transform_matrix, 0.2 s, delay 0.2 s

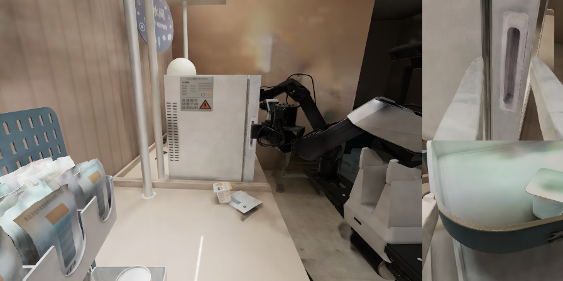R 476 -712 323, 93 -34 -15, -35 -94 0, 98. L 405 -140 281, 22 -98 0, -98 -22 0, 34. Camera 559 550 428, 1 -96 -28, -100 -1 0
right matrix: 0.142 -0.349 0.926 0.476 -0.054 -0.937 -0.344 -0.712 0.988 -0.001 -0.152 0.323; gripper: 0.098
left matrix: -0.003 -0.977 0.215 0.405 0.004 -0.215 -0.977 -0.140 1.000 -0.002 0.005 0.281; gripper: 0.034

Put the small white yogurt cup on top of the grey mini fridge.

right matrix: 0.126 -0.552 0.824 0.496 -0.085 -0.834 -0.546 -0.755 0.988 -0.001 -0.152 0.306
left matrix: 0.000 -0.971 0.240 0.389 0.004 -0.240 -0.971 -0.169 1.000 0.001 0.004 0.268
